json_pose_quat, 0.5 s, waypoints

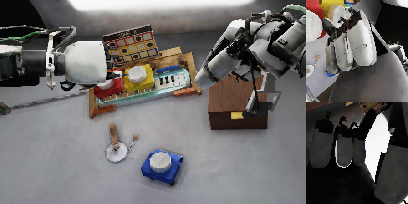R 456 -96 190, -7 98 -18, -92 1 40, 24, tips 39 99 69, 42 49 74, 22 76 5, 36 77 -8, 48 76 -26. L 534 169 84, 2 -11 -99, 29 -95 11, 42, tips 37 -100 66, 37 -31 69, 23 -70 6, 37 -68 -8, 51 -65 -21. Camera 6 -211 719, 56 29 -77, 20 -96 -22
{"right": {"position": [0.456, -0.096, 0.190], "rotation": [0.330, -0.443, 0.628, 0.549], "gripper": 0.024, "thumb": [0.039, 0.099, 0.069], "index": [0.042, 0.049, 0.074], "middle": [0.022, 0.076, 0.005], "ring": [0.036, 0.077, -0.008], "little": [0.048, 0.076, -0.026]}, "left": {"position": [0.534, 0.169, 0.084], "rotation": [0.058, 0.988, 0.146, 0.002], "gripper": 0.042, "thumb": [0.037, -0.100, 0.066], "index": [0.037, -0.031, 0.069], "middle": [0.023, -0.070, 0.006], "ring": [0.037, -0.068, -0.008], "little": [0.051, -0.065, -0.021]}}

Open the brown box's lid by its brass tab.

{"right": {"rotation": [0.329, -0.443, 0.628, 0.549], "gripper": 0.031}, "left": {"position": [0.538, 0.165, 0.073], "rotation": [0.008, 0.989, 0.147, 0.000], "gripper": 0.000}}
